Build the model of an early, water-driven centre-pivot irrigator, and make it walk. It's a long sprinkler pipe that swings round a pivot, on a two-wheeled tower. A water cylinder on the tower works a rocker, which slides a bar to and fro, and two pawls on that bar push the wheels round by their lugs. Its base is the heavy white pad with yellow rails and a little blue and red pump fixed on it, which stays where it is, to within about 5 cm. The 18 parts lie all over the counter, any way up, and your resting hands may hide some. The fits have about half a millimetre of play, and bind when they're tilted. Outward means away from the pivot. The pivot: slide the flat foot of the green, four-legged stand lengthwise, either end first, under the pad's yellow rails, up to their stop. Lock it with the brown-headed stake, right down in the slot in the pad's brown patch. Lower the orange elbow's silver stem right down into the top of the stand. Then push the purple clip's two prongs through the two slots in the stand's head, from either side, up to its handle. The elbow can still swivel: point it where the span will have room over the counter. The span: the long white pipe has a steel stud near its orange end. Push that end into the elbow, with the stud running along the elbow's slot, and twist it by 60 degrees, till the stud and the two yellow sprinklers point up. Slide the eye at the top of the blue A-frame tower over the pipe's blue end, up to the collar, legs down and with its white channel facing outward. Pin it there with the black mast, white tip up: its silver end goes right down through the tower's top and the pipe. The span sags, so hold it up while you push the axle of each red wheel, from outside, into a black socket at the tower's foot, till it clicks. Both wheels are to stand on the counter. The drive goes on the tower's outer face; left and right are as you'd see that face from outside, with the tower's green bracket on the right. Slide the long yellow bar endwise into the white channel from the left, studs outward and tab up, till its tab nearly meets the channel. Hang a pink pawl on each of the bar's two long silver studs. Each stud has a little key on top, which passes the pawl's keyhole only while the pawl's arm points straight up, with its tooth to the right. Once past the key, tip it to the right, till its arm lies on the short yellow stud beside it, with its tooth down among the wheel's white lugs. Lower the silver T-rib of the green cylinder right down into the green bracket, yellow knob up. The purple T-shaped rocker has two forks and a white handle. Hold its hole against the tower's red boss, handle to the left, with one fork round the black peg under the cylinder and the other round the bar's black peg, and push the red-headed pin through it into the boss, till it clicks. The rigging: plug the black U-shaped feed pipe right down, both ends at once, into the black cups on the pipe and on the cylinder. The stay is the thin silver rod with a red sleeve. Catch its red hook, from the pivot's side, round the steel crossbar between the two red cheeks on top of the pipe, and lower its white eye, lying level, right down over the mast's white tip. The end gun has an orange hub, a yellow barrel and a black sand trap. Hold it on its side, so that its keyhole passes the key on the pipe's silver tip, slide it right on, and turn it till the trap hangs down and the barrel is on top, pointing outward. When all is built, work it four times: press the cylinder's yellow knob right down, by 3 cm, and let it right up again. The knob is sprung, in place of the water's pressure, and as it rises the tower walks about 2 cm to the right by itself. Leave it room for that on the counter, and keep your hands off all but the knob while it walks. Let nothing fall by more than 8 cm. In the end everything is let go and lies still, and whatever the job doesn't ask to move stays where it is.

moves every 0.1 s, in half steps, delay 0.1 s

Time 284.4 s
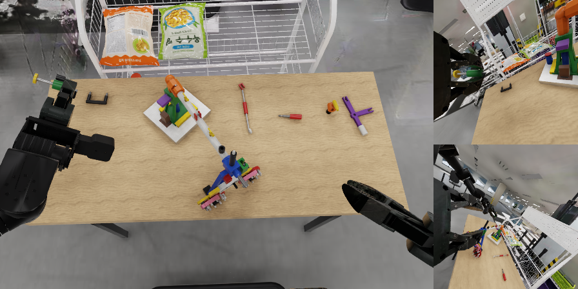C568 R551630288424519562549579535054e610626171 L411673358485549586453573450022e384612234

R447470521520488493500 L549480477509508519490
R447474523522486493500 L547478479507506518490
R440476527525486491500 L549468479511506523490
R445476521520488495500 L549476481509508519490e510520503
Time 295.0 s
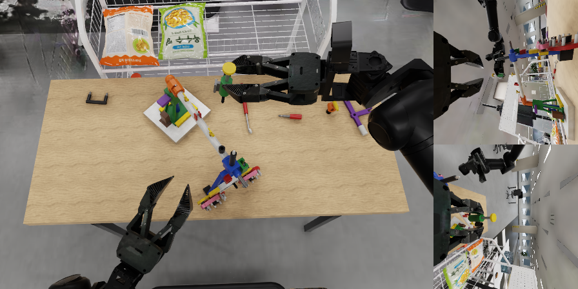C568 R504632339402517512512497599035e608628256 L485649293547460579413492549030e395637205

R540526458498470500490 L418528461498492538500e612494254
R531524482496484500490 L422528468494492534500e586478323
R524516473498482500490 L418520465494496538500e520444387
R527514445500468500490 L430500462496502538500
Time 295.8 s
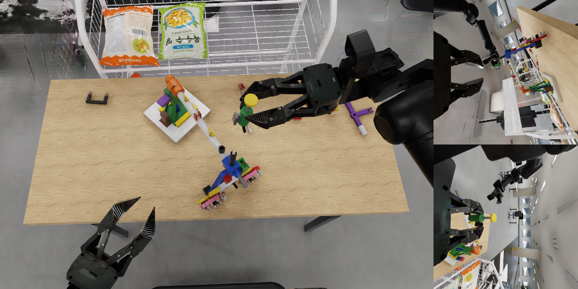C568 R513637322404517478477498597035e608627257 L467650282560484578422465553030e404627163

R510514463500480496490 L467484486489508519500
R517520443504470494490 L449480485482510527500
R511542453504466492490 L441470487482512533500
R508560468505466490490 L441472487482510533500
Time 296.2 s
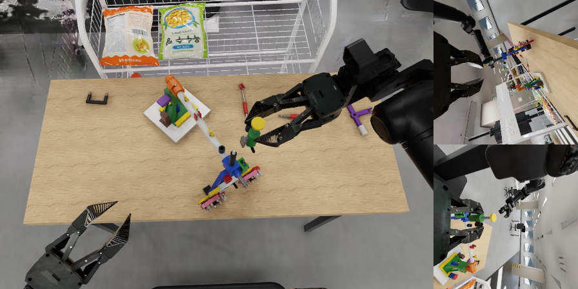C568 R516641312411521460459498591035e606627258 L458646279566503575433459562030e395608160

R503540488502482496490 L464482494491506520500e505450482
R502534500500492498490 L468484496491504516500
R502540500500492498490 L462482494489506519500
R498540500500492498490e483494519 L462480494491506520500
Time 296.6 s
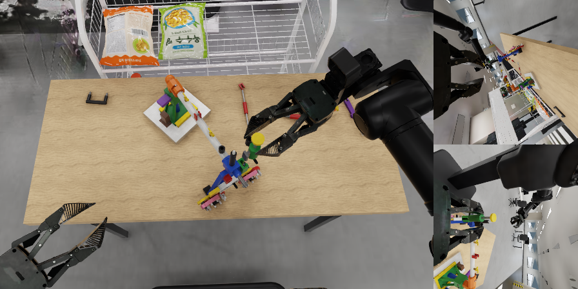C568 R517650309418524449447497585035e600629262 L450643277569521570443456569030e395595157

R502524502e495484516 L474488499493504512500
R504510502 L480490499495502510500
R504504500 L480492497495502512500
L480492497495502510500
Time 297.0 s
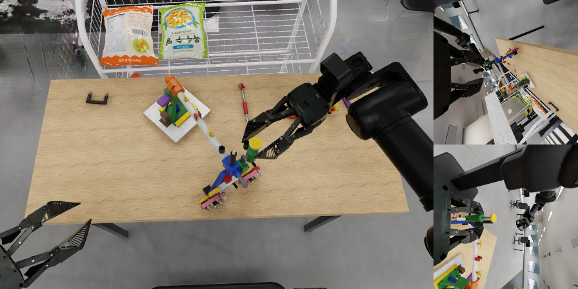C568 R517654310419525447444498583035e598628265 L445640276568531566449455573030e396589156

L482492499496502508500
Re508482506 L484492499496502508500
Re510480509 L484492499496502508500
R504504500 L484492499496502508500
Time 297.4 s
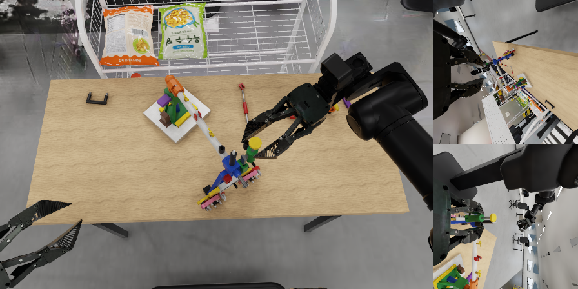C568 R517654310419525447445497583035e599626265 L442639276568537564453455576030e396587155

L486494499498502506500
L492496500
L494500500
L494500500
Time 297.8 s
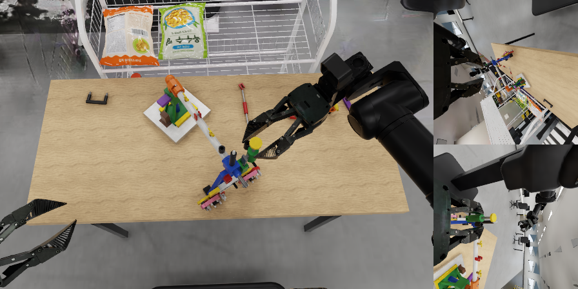C568 R517654310419525447444498583035e599625265 L440638276568540562456455577030e396585155

L494500500
L496500500
L496500500
L496500500
L496500500
L496500500
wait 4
R498504500
R496506502
R496508500
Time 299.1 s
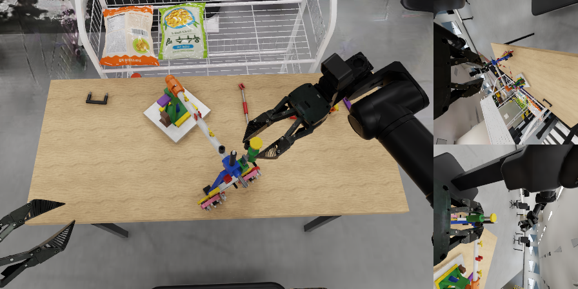C568 R517654310419525447445498583035e600625265 L440638275567540562456455577030e396585155

R498510498
R498510498e502490506
R498512498e502488508
R502510500
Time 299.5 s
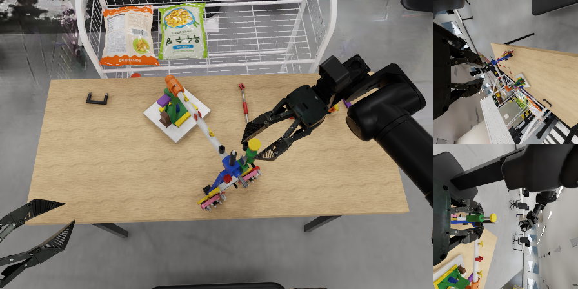C568 R516656310419525447444497583035e599625266 L440638275567540562456454577030e396585155

R500510502
R500514500
R500516498
R500520498
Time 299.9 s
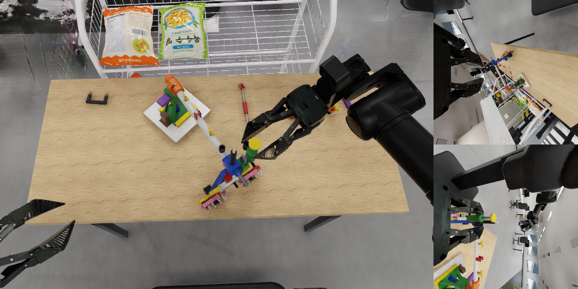C568 R516656310419524447444496583035e599624267 L440638275567540562456454577030e396585155

R500500500500500500490
hold
hold
hold
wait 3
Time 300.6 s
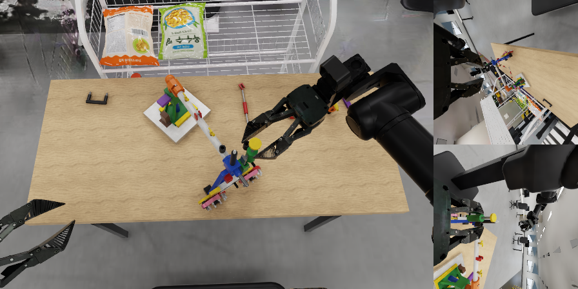C568 R517656310419524447444496583035e599624267 L440638275567540562456454577030e396585155

R500498500
R500494500
R500494500
R500496500
hold
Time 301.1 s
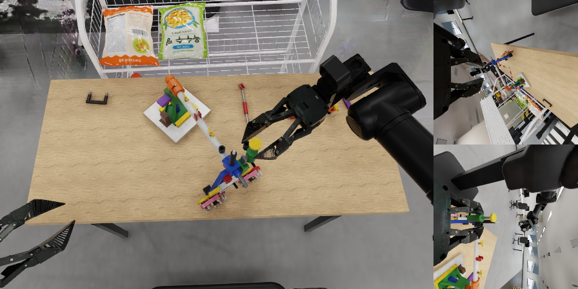C568 R517656310419525447444497583035e599624267 L440638275567540562456454577030e396585155

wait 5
R498498500
R496498500500502496490
hold
R500502498
R500506498
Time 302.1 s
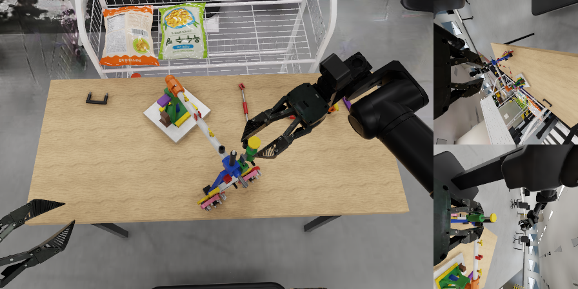C568 R516655310419526448445497584035e600623267 L440638275567540562456454577030e396585155

R500508498
R500510498e502488506
R500510496e502488508
R504508500
R502506500
